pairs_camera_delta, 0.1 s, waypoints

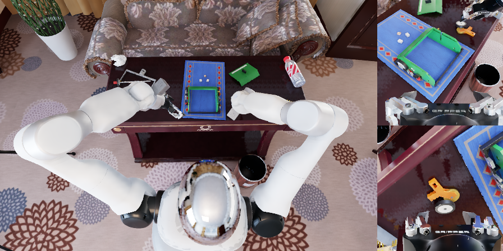R 285 -129 1191, 20 -10 97, -80 -58 11, 65. L -43 -85 1049, 47 8 88, 57 73 -37, 103. Camera 1054, 1 -46 -89

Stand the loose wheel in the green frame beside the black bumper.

R: position x=+2 y=-3 z=+22 rotation rx=-0.6 ry=+1.2 rz=-1.2 grip=-1 | L: position x=+0 y=+0 z=+0 rotation rx=-0.3 ry=-0.1 rz=-0.1
